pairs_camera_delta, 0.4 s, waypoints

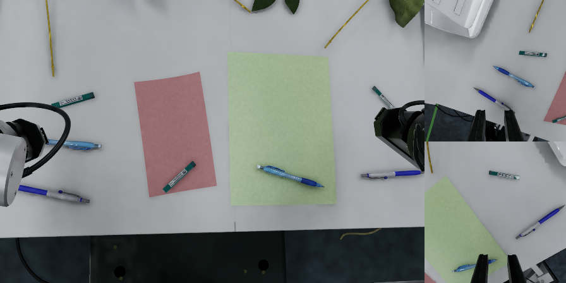R 300 -6 789, -10 -5 99, 81 57 12, 22. L -289 14 663, -21 -1 98, 90 -39 19, 22. Camera 860, 19 -14 -97

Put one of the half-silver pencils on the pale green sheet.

R: position x=-27 y=+11 z=+33 rotation rx=-10.2 ry=-1.1 rz=+23.7 grip=-1 | L: position x=-14 y=+21 z=+35 rotation rx=-3.0 ry=+0.8 rz=-21.7
